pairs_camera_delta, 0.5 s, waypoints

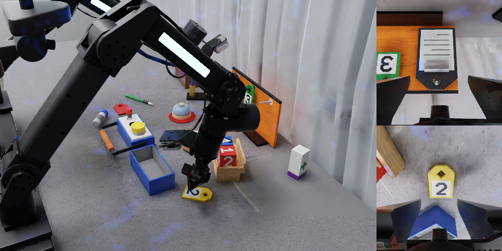R 15 121 874, -26 77 58, -26 52 -81, 57. L 104 -143 1135, 74 33 59, -40 -49 77, 82. Camera 611, 0 -85 -53

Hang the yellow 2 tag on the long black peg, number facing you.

R: position x=+3 y=+6 z=+1 rotation rx=-0.5 ry=-0.5 rz=-1.2 grip=-1 | L: position x=-135 y=-144 z=+32 rotation rx=+0.7 ry=-11.7 rz=-8.2 grip=+1
